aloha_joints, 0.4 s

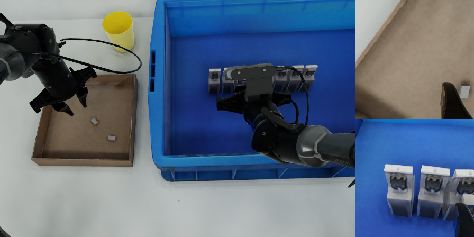R joints 44 105 -43 63 -34 -37, 375 -98 85, 83 8 -55, 10 -99 1, 15. L joints -3 107 -71 -2 59 -41, 341 283 61, -2 0 -100, 62 -78 -1, 27. Camera -19 -1 715, 45 7 -89, 3 -100 -6
[-0.044, 1.865, -1.234, -0.033, 1.031, -0.707, 0.27, 0.767, 1.840, -0.749, 1.095, -0.594, -0.654, 0.15]

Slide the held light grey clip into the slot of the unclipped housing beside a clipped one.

[-0.035, 1.889, -1.198, -0.031, 0.990, -0.701, 0.27, 0.760, 1.840, -0.760, 1.088, -0.594, -0.650, 0.12]
